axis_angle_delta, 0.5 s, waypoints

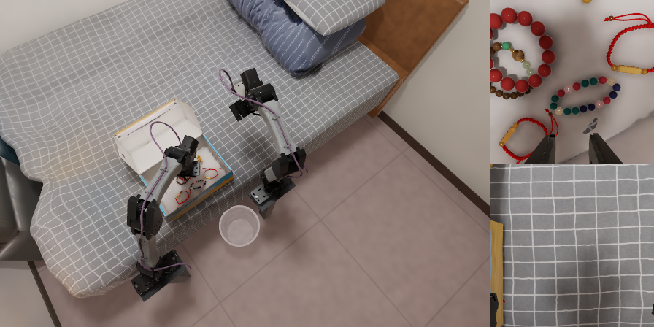R 276 -359 507, 47 -1 -88, -1 -100 0, 90. L 244 -40 316, 7 -7 -100, -59 -81 1, 18. Camera -243 28 1460, 31 -23 -92, -60 -80 0

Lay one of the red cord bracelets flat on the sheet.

left position: 0.2 -4.9 -5.6; rotation: -0.31 -0.95 0.05 4.5; gripper: 1.8
